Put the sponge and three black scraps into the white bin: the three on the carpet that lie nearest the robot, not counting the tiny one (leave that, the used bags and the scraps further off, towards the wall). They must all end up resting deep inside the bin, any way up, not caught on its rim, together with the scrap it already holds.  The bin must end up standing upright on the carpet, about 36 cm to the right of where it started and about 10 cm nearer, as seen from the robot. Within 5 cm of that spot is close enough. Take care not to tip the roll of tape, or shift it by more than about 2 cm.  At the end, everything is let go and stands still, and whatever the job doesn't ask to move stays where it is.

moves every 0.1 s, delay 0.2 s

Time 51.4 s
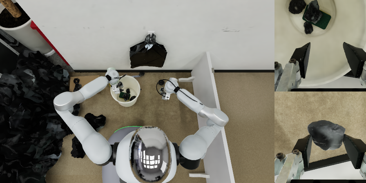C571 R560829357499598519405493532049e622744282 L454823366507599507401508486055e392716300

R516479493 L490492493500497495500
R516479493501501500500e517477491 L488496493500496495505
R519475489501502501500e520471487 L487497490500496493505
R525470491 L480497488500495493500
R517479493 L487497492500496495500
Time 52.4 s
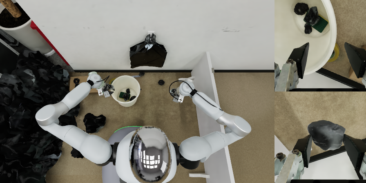C571 R575809348497598522407489536049e638726269 L441820358524597509407526473060e377711281

R507491497501500500500 L497500497499498497500e498493497
R506492498 L494499498
R506493498 L494499498500498499500
R506492499 L497499498
R506492498501501500500 L497499498500499498500
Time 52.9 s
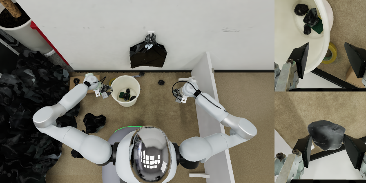C571 R578805347496597523407488536049e640721265 L439820356528596509409529470060e376709278

R504494499 L499499498
R502497500
hold
R501498501
hold
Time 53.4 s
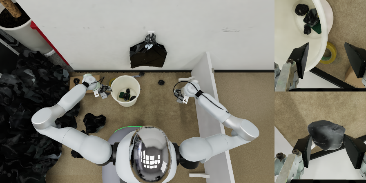C571 R579803346496597523408487536049e641720264 L438820356529595509410530470060e375709277

hold
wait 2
L505514500500498499487
L509527500500497499487
L510536499499498500490
L509537501
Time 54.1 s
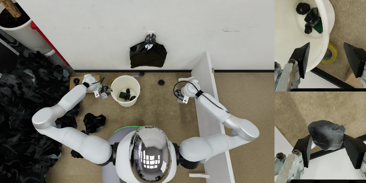C571 R579803346496597523408488536049e641719264 L440824356530595510411532468050e376711279

L509536503
L507533503
L504523501
L500511500500500501460
L498503501500500501460
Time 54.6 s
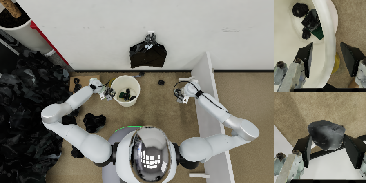C571 R579803346496597523408488536049e641719264 L445840357530595509411532467047e380717284

L499501501500500500465
L499500501500500500485
L499500501500500500485
L499500501500500501485
L499492501
